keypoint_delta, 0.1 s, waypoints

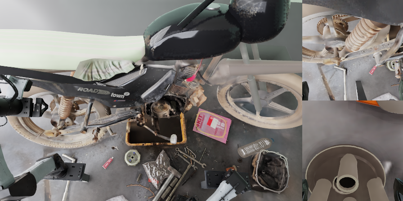R 249 1295 -36, 1 100 1, -93 0 37, 94. L -442 619 311, 3 88 48, 100 -1 -6, 98. Camera 1325, 2 88 48, 100 -2 0

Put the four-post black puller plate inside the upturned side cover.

R501501501497499503506500501
